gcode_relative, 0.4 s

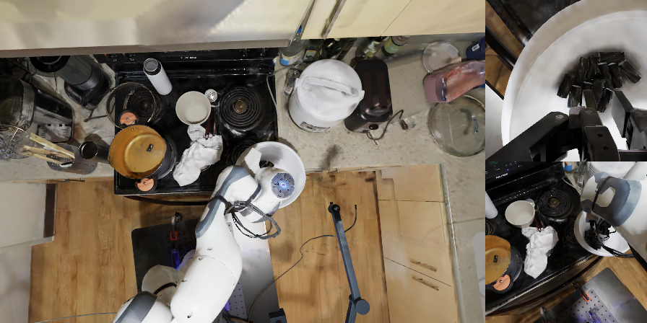R 323 -306 177, 17 13 -98, 69 -72 3, 21. Camera 261 -240 1250, 12 -2 -99, -19 -98 0

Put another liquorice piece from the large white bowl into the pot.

G91 G1 X4.1 Y-1.1 Z-52.0 A2.5 B-3.1 C-1.3 S20.8
